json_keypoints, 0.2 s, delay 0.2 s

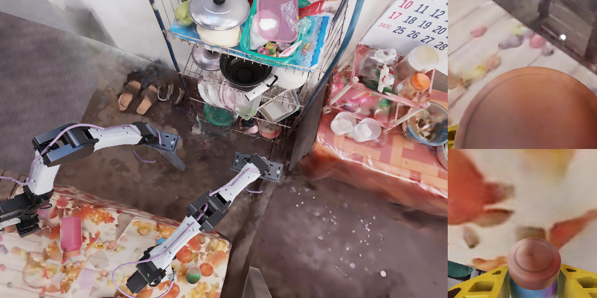R -414 44 -178, 9 15 -99, -59 81 7, 32. L -465 579 -119, -60 52 -62, 65 76 0, 68. Camera -212 -145 868, 23 7 -97, 27 -96 0
{"right": {"points": [-424.3, 26.0, -59.5, -398.2, 22.7, -179.5, -429.0, 64.8, -176.0]}, "left": {"points": [-393.9, 517.1, -45.4, -436.4, 612.6, -119.1, -494.2, 545.6, -119.4]}}

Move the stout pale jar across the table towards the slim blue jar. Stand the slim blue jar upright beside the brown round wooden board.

{"right": {"points": [-423.2, 26.5, -54.7, -407.9, 36.4, -173.7, -419.7, 52.5, -172.2]}, "left": {"points": [-395.8, 518.4, -46.2, -452.3, 599.3, -118.6, -483.7, 563.0, -118.8]}}
